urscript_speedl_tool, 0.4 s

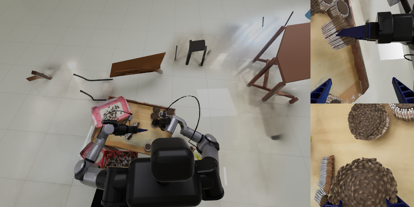R 6 1133 372, -41 85 34, 86 48 -18, 49. L -79 1046 302, 88 45 18, 48 -82 -30, 87. Camera 1240, 1 89 45, 100 -1 0

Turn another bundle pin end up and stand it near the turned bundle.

speedl(in_tool([0.004, -0.024, -0.069, 0.34, -0.17, 0.60]), a=5) # right
rq_move(161) # right
speedl(in_tool([0.032, 0.021, 0.022, -0.43, 0.16, -0.27]), a=5) # left
rq_move(39) # left
